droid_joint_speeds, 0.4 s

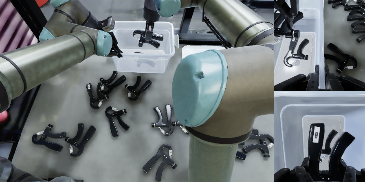R joints 101 -54 66 -105 -83 -77, 698 -2 172, 0 12 -99, -100 3 0, 61. L joints 72 -72 102 -131 -120 -110, 582 123 175, 0 -52 -85, -100 0 0, 12. Camera 75 1 765, 47 5 -88, 5 -100 -2

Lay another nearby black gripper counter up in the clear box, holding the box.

[0.02, 0.17, 0.25, -0.42, 0.03, 0.06, 0.76, 0.00, 0.00, 0.00, 0.00, 0.00, 0.00, 1.00]
